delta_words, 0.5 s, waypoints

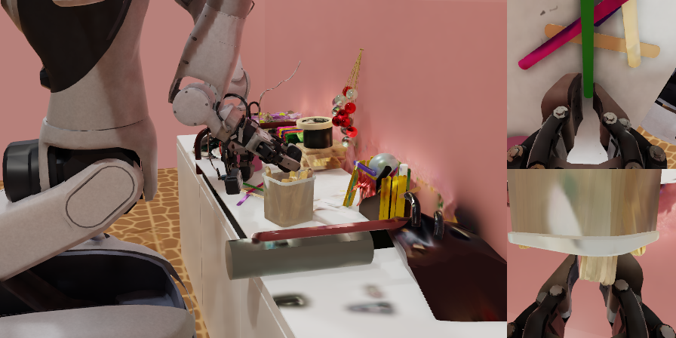R 89 345 1171, 85 53 -4, 4 0 100, 20. L -29 455 1412, 15 96 -24, -84 -1 -55, 8. Camera 466, 0 29 96, 100 0 0

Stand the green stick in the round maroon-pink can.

R left 3 up 11 away 1 tipaway 1 tipleft 3 open 1 L up 8 close 5
